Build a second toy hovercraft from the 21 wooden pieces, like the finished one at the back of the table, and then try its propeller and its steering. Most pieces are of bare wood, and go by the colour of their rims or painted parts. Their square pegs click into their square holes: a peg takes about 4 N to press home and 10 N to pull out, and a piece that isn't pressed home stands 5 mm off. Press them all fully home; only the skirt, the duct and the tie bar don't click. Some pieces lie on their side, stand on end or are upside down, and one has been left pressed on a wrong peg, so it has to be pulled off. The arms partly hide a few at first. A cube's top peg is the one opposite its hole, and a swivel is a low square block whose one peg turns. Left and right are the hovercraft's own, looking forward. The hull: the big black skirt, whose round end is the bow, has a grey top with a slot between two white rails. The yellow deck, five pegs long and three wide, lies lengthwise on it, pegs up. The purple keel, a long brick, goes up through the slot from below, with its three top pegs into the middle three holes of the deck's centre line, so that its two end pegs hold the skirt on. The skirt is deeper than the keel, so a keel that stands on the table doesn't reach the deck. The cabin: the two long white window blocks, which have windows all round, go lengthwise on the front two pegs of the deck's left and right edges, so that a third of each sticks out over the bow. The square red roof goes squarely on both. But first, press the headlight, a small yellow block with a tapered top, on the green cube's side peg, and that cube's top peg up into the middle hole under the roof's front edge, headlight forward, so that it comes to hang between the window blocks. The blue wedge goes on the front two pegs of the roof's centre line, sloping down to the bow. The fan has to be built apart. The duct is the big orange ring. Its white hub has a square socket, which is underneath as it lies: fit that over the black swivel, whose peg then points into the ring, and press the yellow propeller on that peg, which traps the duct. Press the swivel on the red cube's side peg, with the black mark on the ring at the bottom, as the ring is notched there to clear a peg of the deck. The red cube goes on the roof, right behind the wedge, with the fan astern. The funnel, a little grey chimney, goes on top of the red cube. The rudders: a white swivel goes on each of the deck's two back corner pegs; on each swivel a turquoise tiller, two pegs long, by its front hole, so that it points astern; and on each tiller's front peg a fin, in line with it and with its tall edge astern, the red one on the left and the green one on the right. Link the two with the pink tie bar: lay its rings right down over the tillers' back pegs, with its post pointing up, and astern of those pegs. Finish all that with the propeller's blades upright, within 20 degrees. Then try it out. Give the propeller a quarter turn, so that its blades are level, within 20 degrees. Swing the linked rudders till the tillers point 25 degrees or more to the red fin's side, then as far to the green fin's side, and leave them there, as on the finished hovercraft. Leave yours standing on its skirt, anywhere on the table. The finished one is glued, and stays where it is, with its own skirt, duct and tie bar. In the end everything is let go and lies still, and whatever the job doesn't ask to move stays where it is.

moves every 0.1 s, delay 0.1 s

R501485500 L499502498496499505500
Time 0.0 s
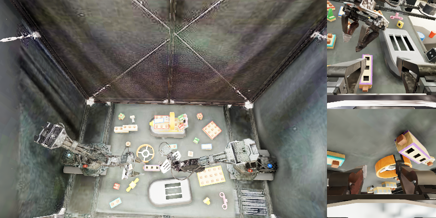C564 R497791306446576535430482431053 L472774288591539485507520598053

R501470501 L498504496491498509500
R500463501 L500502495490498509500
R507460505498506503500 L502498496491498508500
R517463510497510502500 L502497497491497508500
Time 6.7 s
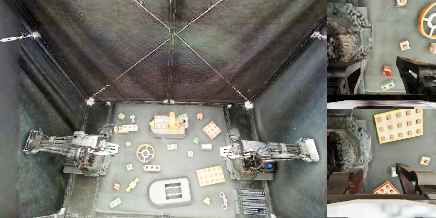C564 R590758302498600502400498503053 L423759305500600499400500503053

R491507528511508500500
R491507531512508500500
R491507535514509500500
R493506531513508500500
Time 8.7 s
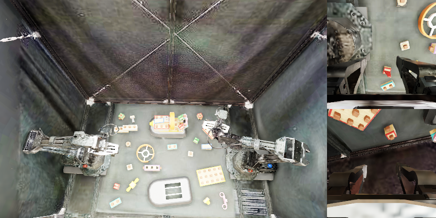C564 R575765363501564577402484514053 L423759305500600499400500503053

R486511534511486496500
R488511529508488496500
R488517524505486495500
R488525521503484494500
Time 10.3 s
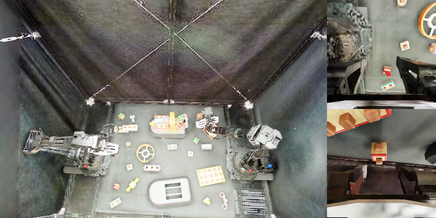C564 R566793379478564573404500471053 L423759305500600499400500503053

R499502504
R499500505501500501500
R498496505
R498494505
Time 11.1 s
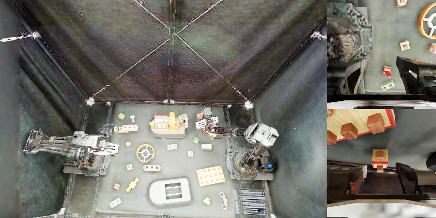C564 R566796379478566572405501470053 L423759305500600499400500503053

R497492504502501502500
R499493503
R499494503
R498497501
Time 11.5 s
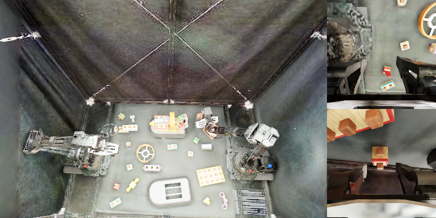C564 R566794380478564573404500471053 L423759305500600499400500503053

hold
hold
hold
hold
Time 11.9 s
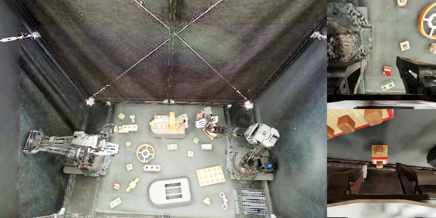C564 R566794380478564573404500471053 L423759305500600499400500503053

R502502500
R504505500
R504508500
R505510498
R506512498
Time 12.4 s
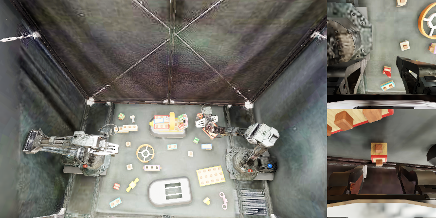C564 R565794381476563574404499471053 L423759305500600499400500503053

R505514498
R505515499
R504515500
R503514500
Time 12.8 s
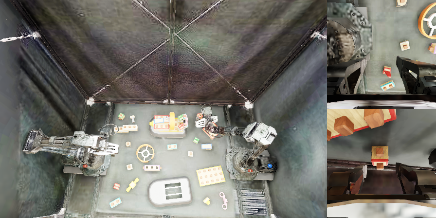C564 R566796382477563574404499471053 L423759305500600499400500503053

R502513502
R502513502
R501512503
R501509501
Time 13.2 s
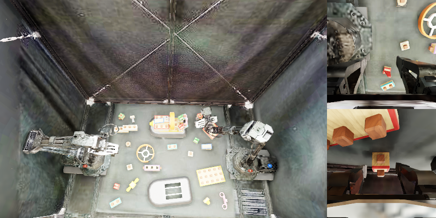C564 R566799383477563574404500471053 L423759305500600499400500503053

R502506500
R501504500
R502504499
R502505500
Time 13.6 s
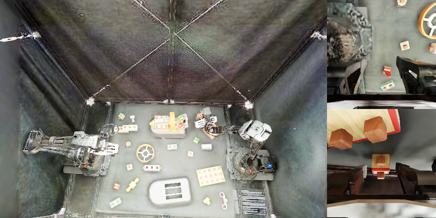C564 R565800383477563574404500470053 L423759305500600499400500503053

R502505499
R502503499
hold
R501502500
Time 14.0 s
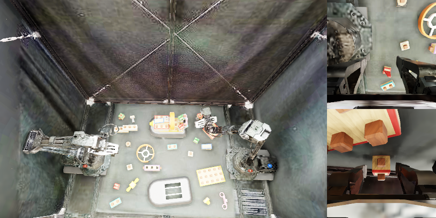C564 R566801383478564574404500471053 L423759305500600499400500503053

hold
hold
hold
R500500499499500500460
R500500499499500500460
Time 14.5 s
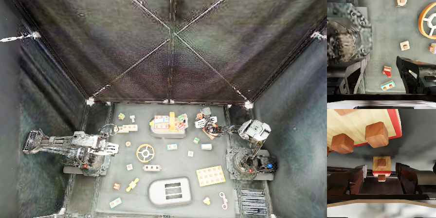C564 R566801383478564573404500471041 L423759305500600499400500503053

R500500500500500500460
R500499500500500500470
R500499500500500500470
R500499500500500500470
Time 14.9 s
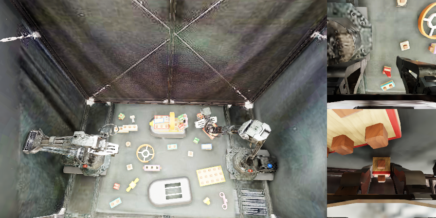C564 R566801383478565573404500471030 L423759305500600499400500503053

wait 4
R500479503501500500490
R501459505502501499490
R503442511505504500490
R504436515506507500490
R505433511503508500490
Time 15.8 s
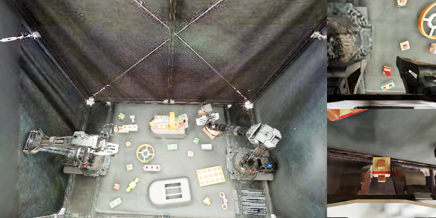C564 R567785386482562577404506472030 L423759305500600499400500503053

R504432506500507501490
R495435496497500503490
R486437489495494503490
R477452490496488499490
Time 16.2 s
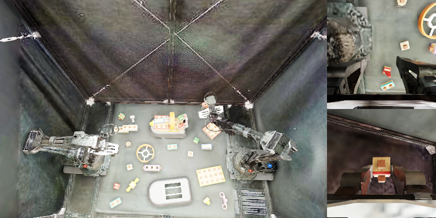C564 R568762386484563576404509472030 L423759305500600499400500503053

R472465494498485495490
R468480498500482491490
R468486500502482489490
R468492502503483487490
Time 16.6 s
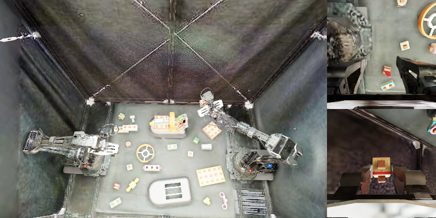C564 R561752385477565572413520455030 L423759305500600499400500503053

R468494503504483486490
R468495502504482486490
R468495502504482486490
R469496501504482486490
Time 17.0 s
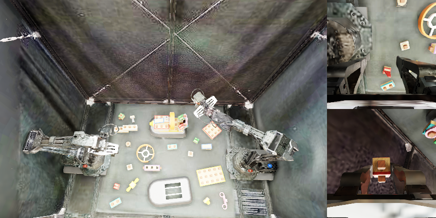C564 R552750386475566571430538440030 L423759305500600499400500503053

R467496500504482486490
R467495499504482487490
R466495499504482487490
R467496498504482487490
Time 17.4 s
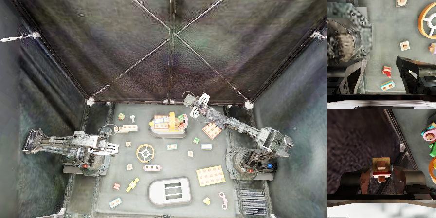C564 R543749386472567569453553430030 L423759305500600499400500503053

R467497497504482487490
R467497496504482487490
R466497496504482488490
R466497495505482488490
